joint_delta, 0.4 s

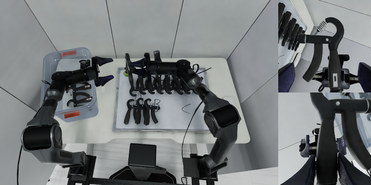R joints 25 109 -89 88 58 8, 377 54 333, 13 98 -16, -35 -10 -93, 29. L joints 9 88 -63 -83 64 -2, 381 160 317, 49 -83 -26, 39 -5 92, 84. Camera -89 6 961, 47 2 -88, 3 -100 -1

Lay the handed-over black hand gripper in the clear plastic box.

R500500500509502492471 L497495497495508503500
